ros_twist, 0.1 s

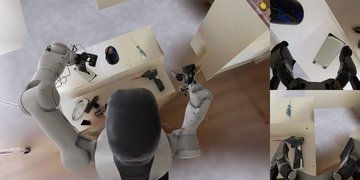R 454 -344 270, 93 25 -27, 26 -97 -2, 120. L 522 239 278, 13 -45 -88, -91 29 -28, 105. Camera 43 -19 1200, 29 -2 -96, -8 -100 -1

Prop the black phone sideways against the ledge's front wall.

right_twist: {linear: {x: 0.000, y: 0.000, z: 0.000}, angular: {x: 0.00, y: 0.00, z: 0.00}}
right_gripper: {position: 0.120}
left_twist: {linear: {x: 0.011, y: 0.093, z: -0.081}, angular: {x: 0.52, y: 0.03, z: -0.48}}
left_gripper: {position: 0.105}
